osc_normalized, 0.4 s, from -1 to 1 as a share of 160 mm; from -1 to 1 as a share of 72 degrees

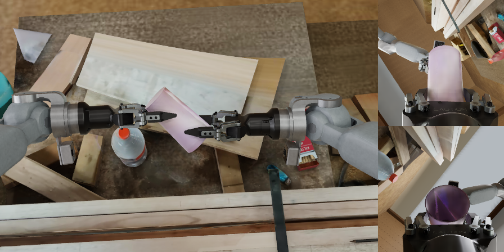R 455 5 361, 4 100 -3, -63 5 78, 71. L 481 40 379, 3 -100 -7, 51 8 -85, 67. Camera 111 25 1297, 35 -2 -94, -6 -100 0

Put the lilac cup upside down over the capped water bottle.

[0.002, -0.007, -0.003, 0.002, 0.001, 0.003, -1.00, 0.000, 0.007, 0.001, 0.000, 0.000, 0.000, 0.50]
